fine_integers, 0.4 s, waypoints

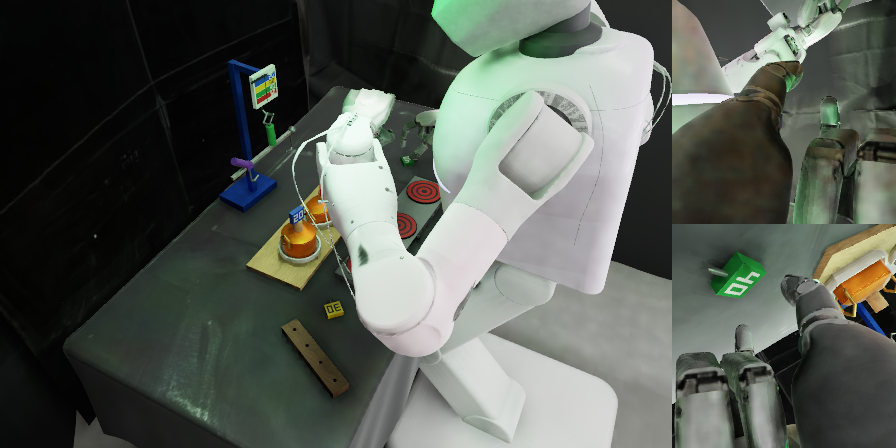R 320 -282 43, 39 37 -84, -69 73 0, 45, tips -48 -69 200, -46 -125 200, -24 -79 95, -4 -82 90, 15 -87 80. L 293 -5 293, 5 -71 -70, 37 -64 67, 30, tips -47 77 196, -45 116 196, -25 78 98, -4 80 93, 15 85 83. Camera -16 879 870, 32 -66 -68, -90 -43 -2
32014,-28179,4255,-9603,24137,2801,4525,-4846,-6915,20002,-4565,-12465,19971,-2380,-7932,9534,-400,-8153,9032,1499,-8701,8047,29312,-501,29341,23089,4707,-1302,3021,-4663,7695,19599,-4462,11591,19598,-2528,7830,9772,-400,7983,9324,1480,8469,8287

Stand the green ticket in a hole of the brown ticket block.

32041,-28326,3580,-9704,24120,2836,4775,-4840,-6945,19997,-4546,-12411,19963,-2381,-7935,9531,-397,-8147,9039,1499,-8701,8047,29306,-503,29340,23099,4730,-1303,3246,-4649,7728,19590,-4445,11540,19583,-2522,7821,9784,-408,7997,9307,1480,8469,8287
